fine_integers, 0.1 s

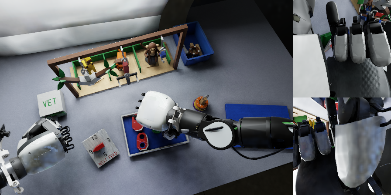R 366 -35 29, -14 13 -98, -74 -68 1, 33, tips 22 103 80, 26 47 88, 23 74 8, 41 72 -2, 58 70 -13. L 415 271 74, 49 7 -87, 12 -99 -2, 29, tips 34 -100 70, 36 -49 77, 15 -76 6, 30 -74 -6, 46 -72 -18. Camera 225 27 636, 36 -7 -93, -20 -98 0
36563,-3489,2880,-28058,12321,2729,3253,2231,10259,8042,2618,4701,8751,2318,7440,803,4053,7201,-227,5770,6962,-1306,41497,27052,7353,-29858,-1649,-7913,2885,3450,-9972,6968,3621,-4921,7672,1488,-7585,567,3014,-7422,-555,4556,-7242,-1791

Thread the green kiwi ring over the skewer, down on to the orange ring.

37272,-4554,5952,-28059,12076,2822,1443,2229,10286,8046,2616,4692,8754,2318,7440,803,4051,7201,-231,5771,6963,-1305,41500,27064,7368,-29849,-1625,-7940,3370,3449,-9965,6968,3620,-4950,7663,1488,-7585,567,3007,-7420,-564,4556,-7242,-1791
